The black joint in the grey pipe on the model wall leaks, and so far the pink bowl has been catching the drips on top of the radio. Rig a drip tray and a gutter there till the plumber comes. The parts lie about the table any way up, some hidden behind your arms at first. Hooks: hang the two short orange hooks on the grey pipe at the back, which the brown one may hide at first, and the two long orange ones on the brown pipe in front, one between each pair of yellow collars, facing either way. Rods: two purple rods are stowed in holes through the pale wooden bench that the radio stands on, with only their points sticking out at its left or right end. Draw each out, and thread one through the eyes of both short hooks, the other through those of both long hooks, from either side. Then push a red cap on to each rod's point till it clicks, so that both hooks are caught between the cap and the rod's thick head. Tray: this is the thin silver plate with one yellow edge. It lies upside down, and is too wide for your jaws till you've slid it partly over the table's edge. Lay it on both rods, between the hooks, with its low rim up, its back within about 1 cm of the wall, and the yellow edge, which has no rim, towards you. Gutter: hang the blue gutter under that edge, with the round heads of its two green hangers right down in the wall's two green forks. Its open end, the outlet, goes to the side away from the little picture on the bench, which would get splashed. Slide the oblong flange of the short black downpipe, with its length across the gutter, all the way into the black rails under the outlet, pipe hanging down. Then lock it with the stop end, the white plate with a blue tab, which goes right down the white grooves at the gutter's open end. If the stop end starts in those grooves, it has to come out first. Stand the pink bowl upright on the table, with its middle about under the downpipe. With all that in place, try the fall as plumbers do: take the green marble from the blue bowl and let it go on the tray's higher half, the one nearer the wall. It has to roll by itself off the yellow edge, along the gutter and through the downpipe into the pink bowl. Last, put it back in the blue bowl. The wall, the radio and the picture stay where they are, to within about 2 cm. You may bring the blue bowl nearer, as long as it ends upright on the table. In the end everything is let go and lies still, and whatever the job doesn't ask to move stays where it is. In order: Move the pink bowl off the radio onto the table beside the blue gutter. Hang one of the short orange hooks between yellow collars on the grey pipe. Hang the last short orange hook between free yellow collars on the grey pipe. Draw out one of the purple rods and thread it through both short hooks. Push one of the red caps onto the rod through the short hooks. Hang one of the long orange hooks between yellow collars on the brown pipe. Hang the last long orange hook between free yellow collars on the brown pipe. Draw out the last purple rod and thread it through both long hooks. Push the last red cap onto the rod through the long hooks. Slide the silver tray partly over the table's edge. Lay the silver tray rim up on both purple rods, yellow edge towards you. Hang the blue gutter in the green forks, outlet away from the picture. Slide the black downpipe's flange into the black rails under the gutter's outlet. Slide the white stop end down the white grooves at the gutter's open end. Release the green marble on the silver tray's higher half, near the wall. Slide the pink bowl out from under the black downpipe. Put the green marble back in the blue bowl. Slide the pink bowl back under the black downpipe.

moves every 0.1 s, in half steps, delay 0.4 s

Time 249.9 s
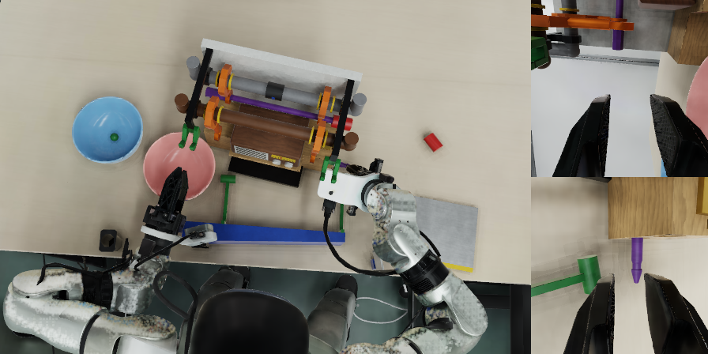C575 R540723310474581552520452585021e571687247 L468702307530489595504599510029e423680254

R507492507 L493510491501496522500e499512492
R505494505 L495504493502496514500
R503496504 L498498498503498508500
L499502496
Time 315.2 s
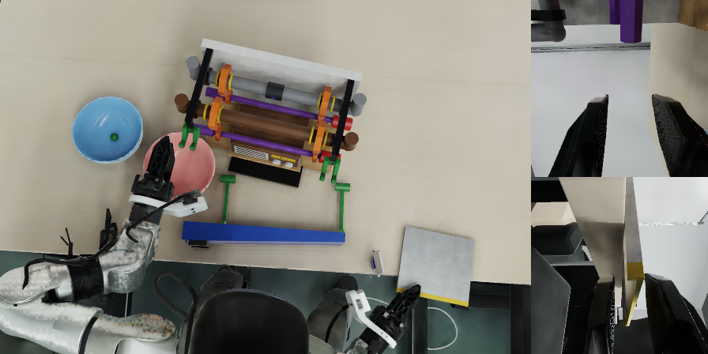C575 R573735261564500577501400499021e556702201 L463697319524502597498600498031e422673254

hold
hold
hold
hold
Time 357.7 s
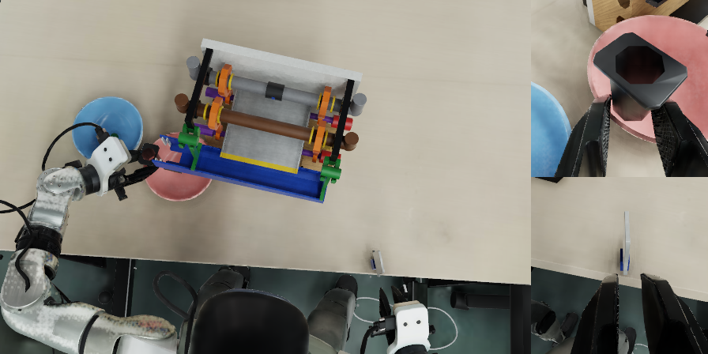C575 R554721259486549586599500516016e538687181 L452720317574551544552497415027e422678254

L501490506
L499492504
L500496502
hold
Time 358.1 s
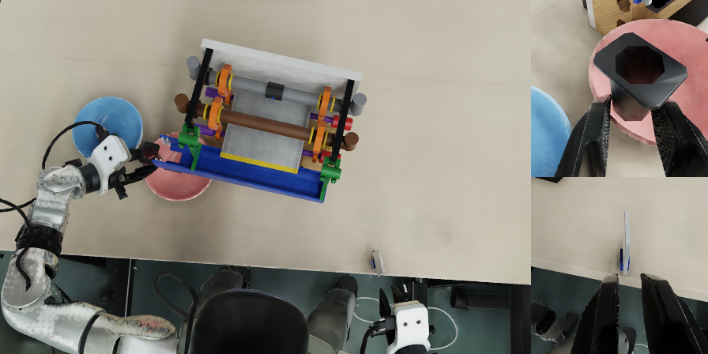C575 R554721259486549586599500516016e538687181 L452719317574550544552498415027e422678254

hold
hold
L508498497
L516498496500498500490
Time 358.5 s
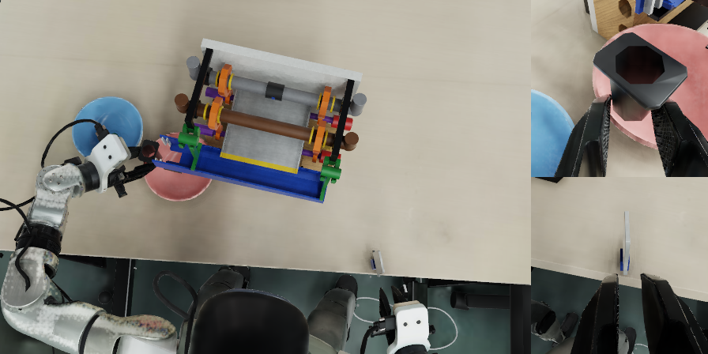C575 R554721259486549586599500516016e538687181 L452718318574550545552499414027e422677254

L523500493
L525500492
L517500493
L510500497
hold
L502498500
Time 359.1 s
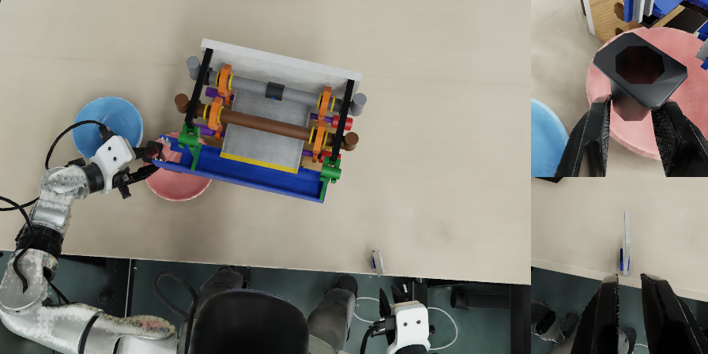C575 R554721259486549586599500516016e538687181 L455718317574550545552501415027e422676254

L502492500
L508494499
L512496498
L516498498
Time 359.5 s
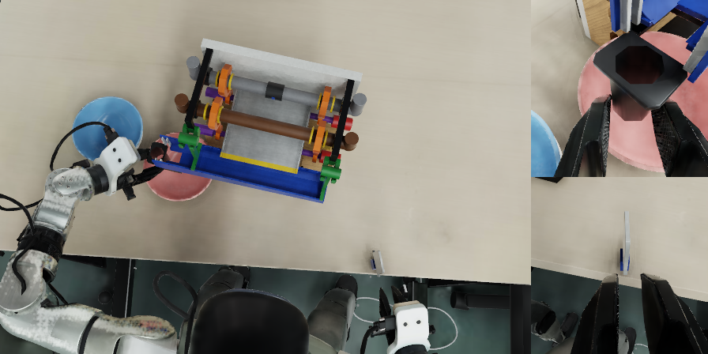C575 R554721259486549586599500516016e538687181 L456717317574550545552500415028e422676253

L516498496
L512498496
L508498497
L504498499
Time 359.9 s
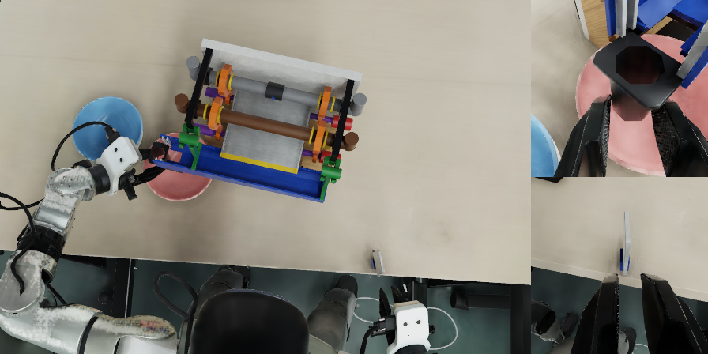C575 R554721259486549586599500516016e538687181 L458717317574550545552500415028e421675253

hold
hold
L510500499500498500490
L516500498
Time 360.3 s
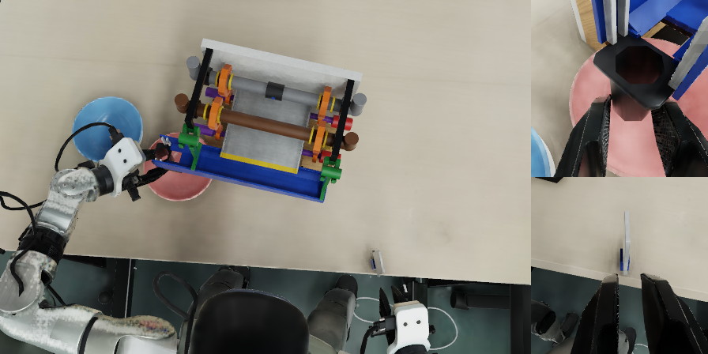C575 R554721259486549586599500516016e538687181 L459717316574550545552500415028e421674253

L521502495
L520502495
L518502495
L518502495
L518502495
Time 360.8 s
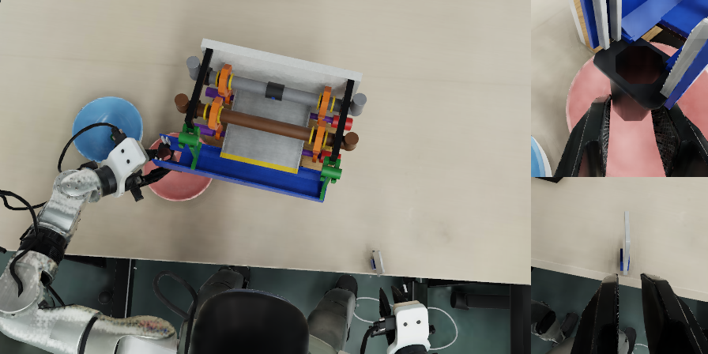C575 R554721259486549586599500516016e538687181 L461716316573550546553501415028e421674253

L516502496
L512500496
L506500499
L504500499500500500514
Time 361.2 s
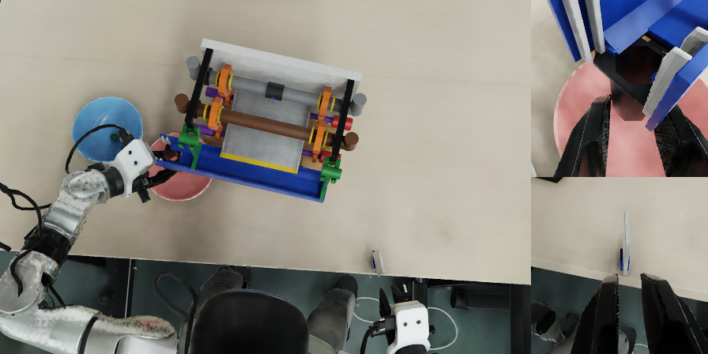C575 R554721259486549586599500516016e538687181 L463717315573550546553501415028e421674253

L504500499500500500512
L504500499500500500508
hold
hold
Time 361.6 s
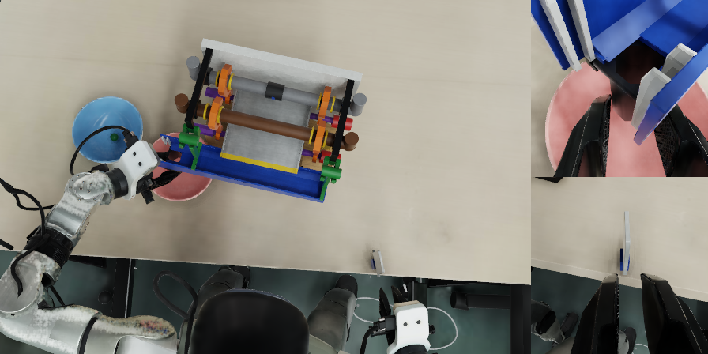C575 R554721259486549586599500516016e538687181 L464717315573551546553501415030e421674253

hold
hold
hold
hold
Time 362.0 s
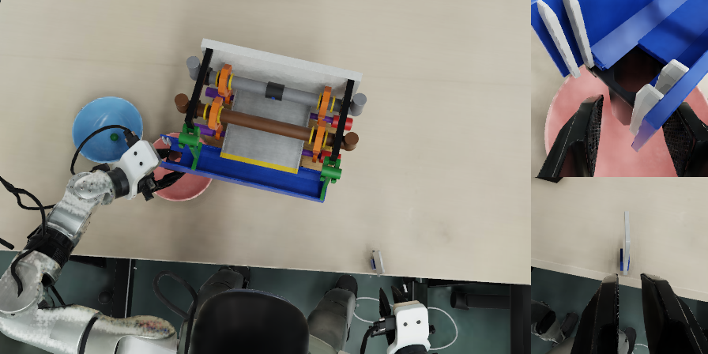C575 R554721259486549586599500516016e539687182 L465717315573550546553501415039e421674253

hold
R498510514
R495516525
R495518525500502502500
R497518519
R497516519
R496514517
R496512515e517506508
R498510514e519504507
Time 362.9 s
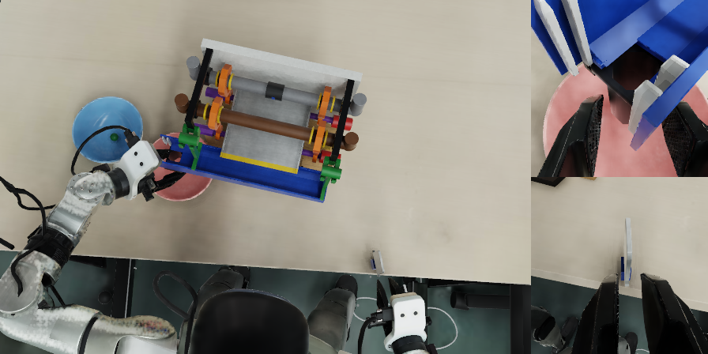C575 R553723264486548587599501516016e540690183 L465717315573551546553501415039e421674253

R496510517
R496508517
R495508511
R499504504
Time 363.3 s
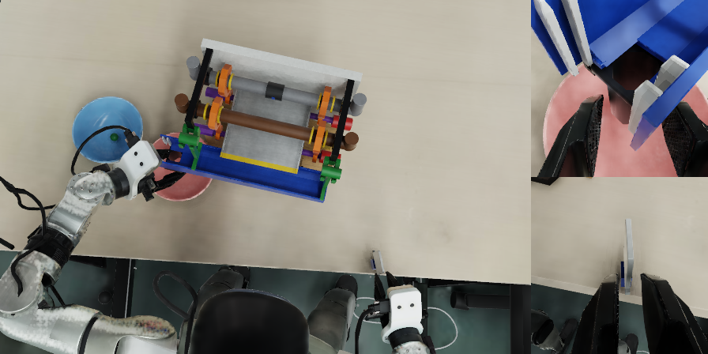C575 R553725266486549586599500516016e542692185 L465717315573550546553501415039e421674253

R498502502
R498500502500500500485
R499500504500500500485
hold
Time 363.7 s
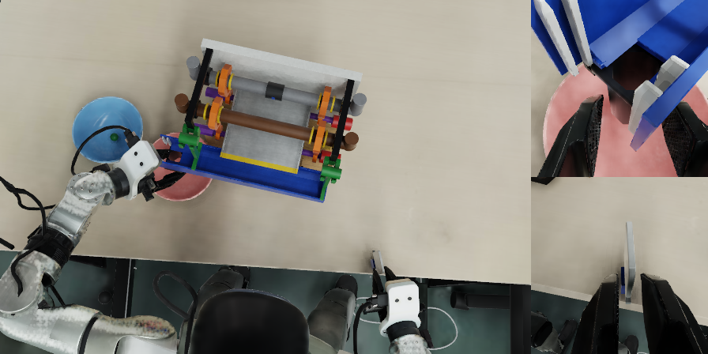C575 R552726268486548586599501516016e544694186 L465717315573550546553501415039e421674253

hold
hold
hold
hold
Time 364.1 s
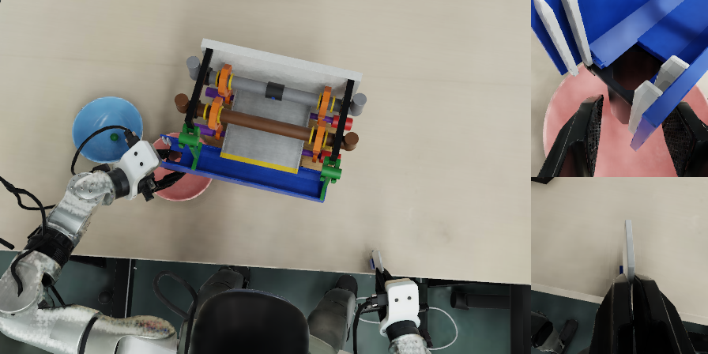C575 R552727269486549586599501515003e544694187 L465717315573550546553501415039e421674253

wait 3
R500478500 L487492492
R500458498 L476484485
R495450493501502506498 L466474477500500502500
R490452487499502510498 L466466473504502501500
R476468473499506524498e484464474 L474474471508506511500
R464482461499508536498e467454468 L484482474513510518500
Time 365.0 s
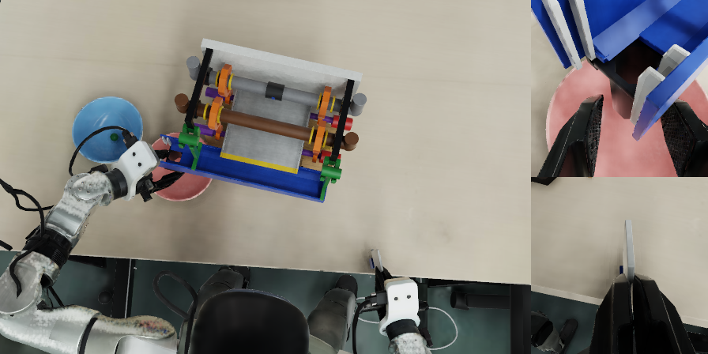C575 R552724269486549586599500516003e544693186 L462716314571552547554501416039e421671251

R456486460502508544498 L490486475518514524500
R455486466505508546498 L490490473518516528500
R455488470505508546498 L494490473522516525485
R458490474503510546498 L498490474523516523485
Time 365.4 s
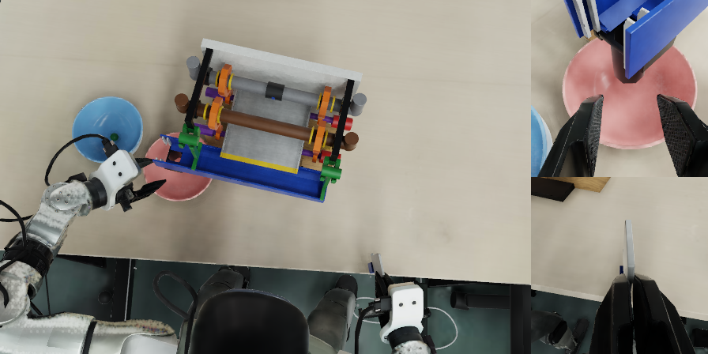C575 R549719263483549585599512512003e542688183 L456712309569556547552507415039e421662248

R459490484503508546498e484470490 L506492475525518519492
R462490489503508546498e497474492 L511492476525518517500
R465490499501510546498 L515496478524516515500
R469490507501512546498 L519498477524516513500
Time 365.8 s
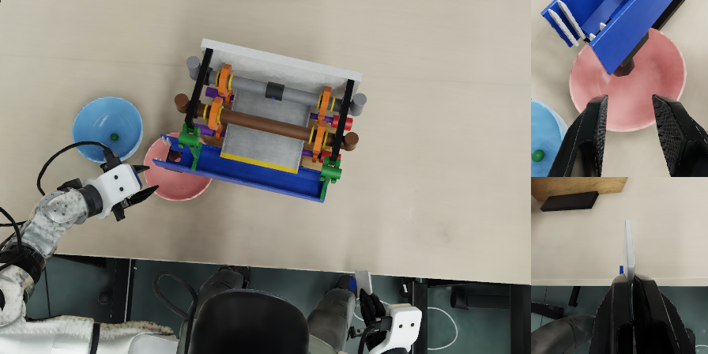C575 R541717258476542587592538508003e535682179 L455709305563560549542526413025e423653247

R470492518499512549498 L525500478526518510500
R472492528499512549498 L529500480527518508500
R475492538499510549498 L538502480529518508500
R476494542499510549498e531542520 L544504480531518506500
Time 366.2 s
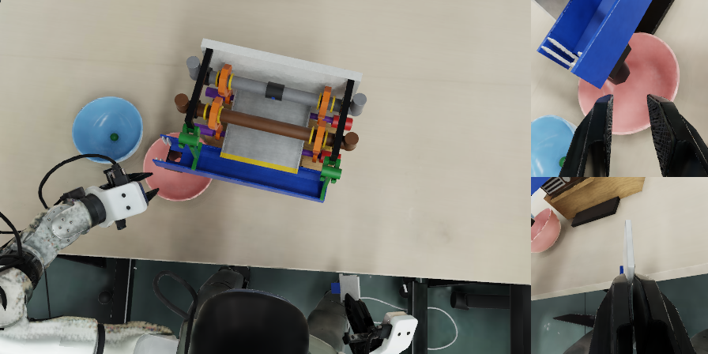C575 R535715257469535589580560504004e534680179 L457706302562557553531544416024e425649246

R479494551497510549498e534550527 L549508479533520505500
R480494559497510551498 L555510478535520501500
R483492567497510551498 L562512479538520501500
R483496567495510549498 L568512478540520498500
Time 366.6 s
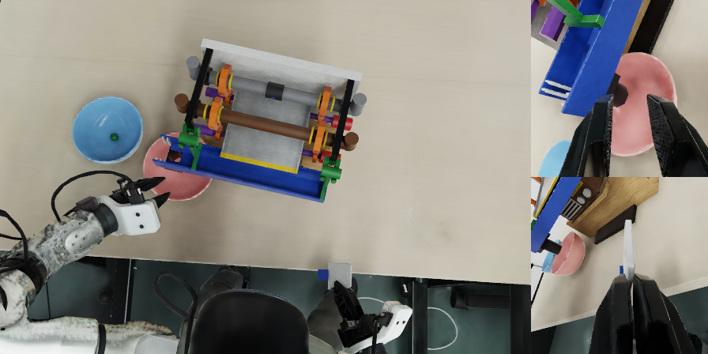C575 R531713264466525591562579502004e537687182 L464705300566549557520561423024e425649246

R486498555496508541498 L572514478540520496500
R488500540497506533498 L573514475540520496500
R493502519497502521498 L575516473542520494500
R497502508498502512498 L577518473544518494500
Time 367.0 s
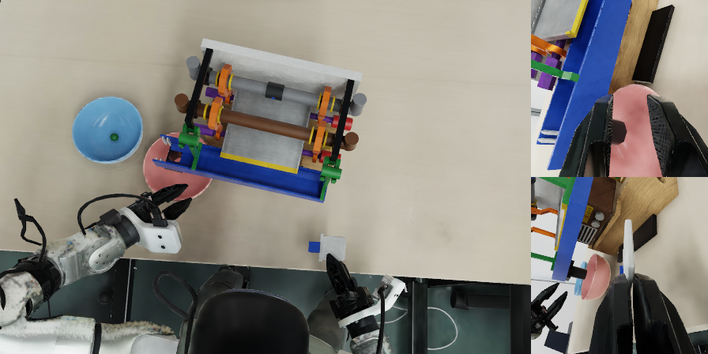C575 R528711276465515593539592499004e541697188 L474706297572535559514577437024e422656247

R498500500499500506498 L576522469541518492500
L576524465539518492500e522598509
R498496500 L547520473526514496500
R498498500 L548522469523514495500
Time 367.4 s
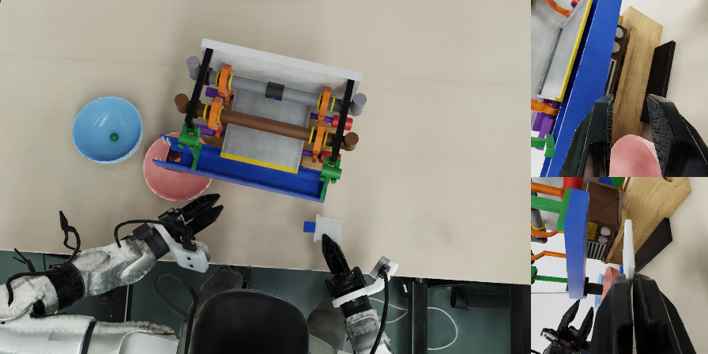C575 R527711281465513593527596497004e541702194 L488708294580516557513589456024e420672248

L551524464523514491500
L550518467523512491500
L538518468520512495500
L536514469517512493500
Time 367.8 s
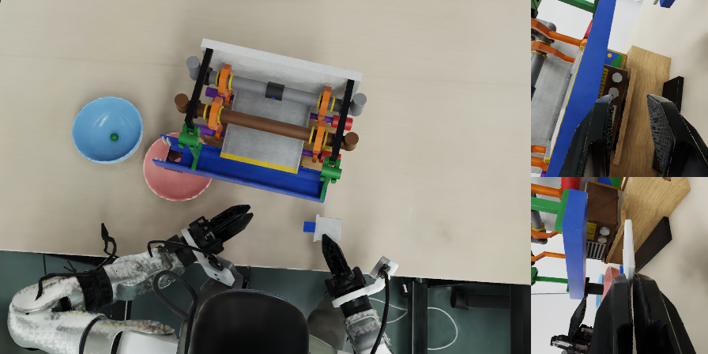C575 R527711281465512593525597497004e541702194 L498711290585502552515595473024e423687249

L536512471515512492500
L532512471513510494500
L527510474511510494500
L519506477507508495500
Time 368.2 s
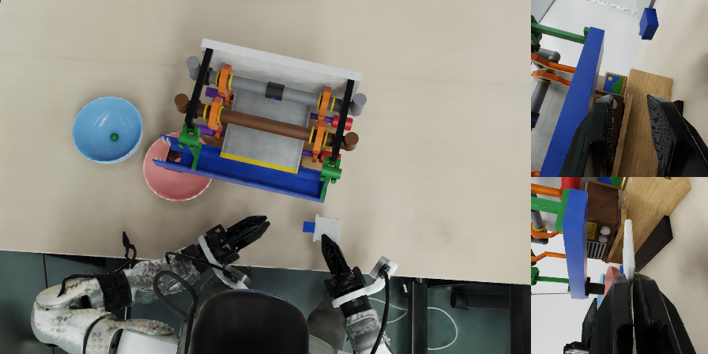C575 R527711281465512593525597497004e541702194 L506713286588490547519597485024e427695249

L517506479506506497500
L519504477503508495500
L521504477505508493500
L521504477505508493500
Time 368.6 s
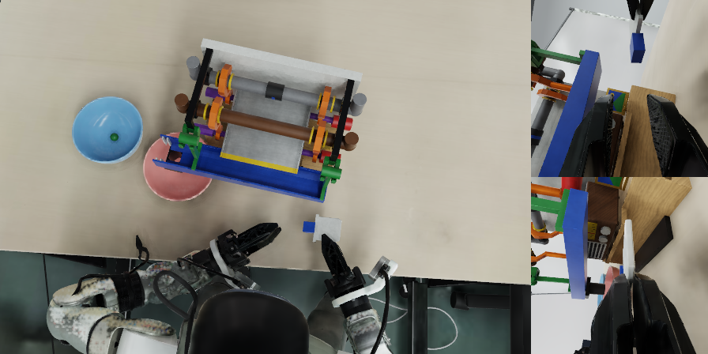C575 R527711281465512593525597497004e541702194 L510714285589484543521597492024e431699250

L521504475505508495500
L515502480502506498500
L512500482500506498500
L508498485
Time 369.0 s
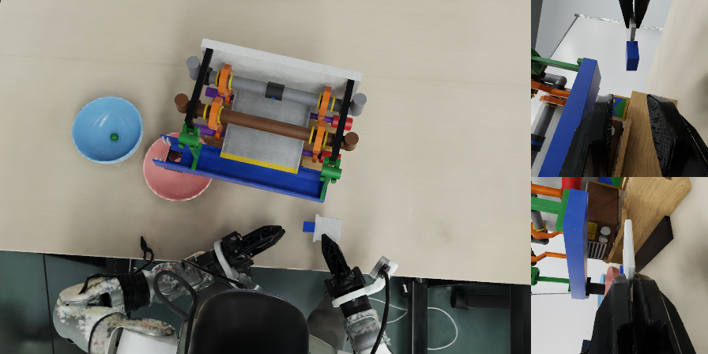C575 R527711281465512593525597497004e541702194 L512715283589481541523597495024e432701250

L508498485
L508498485
L508498485
L508498487
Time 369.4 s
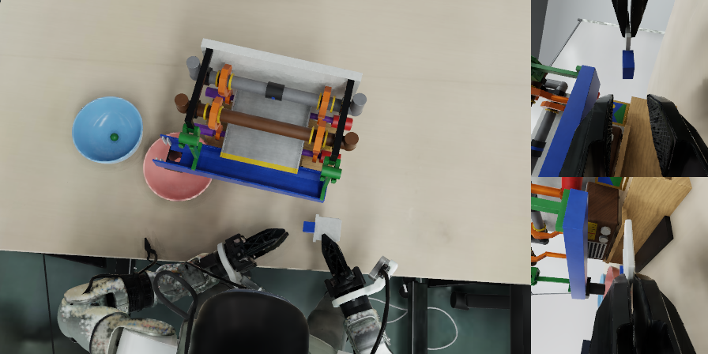C575 R527711281465512593525597497004e541702194 L513715282590480539523597497024e433702250

L505498489
L503500493
hold
hold
hold
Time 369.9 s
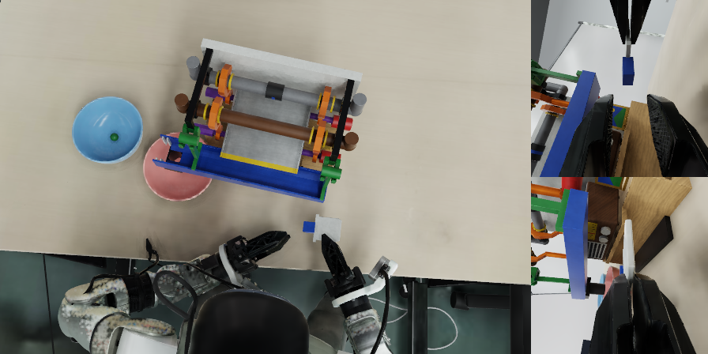C575 R527711281465512593525597497004e541702194 L513715281590479538524597496024e433702250

L515496508
L526494512
L526494514
L521498517503498504500
L518498516
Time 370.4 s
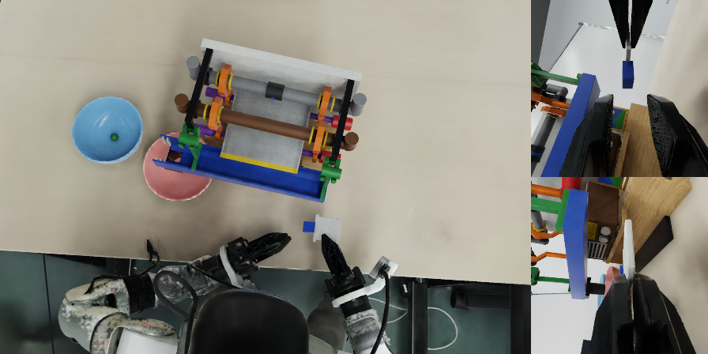C575 R527711281465512593525597497004e541702194 L514715280590479537525597495024e434702250

L516498516
L514500512
L514498512
L514498512
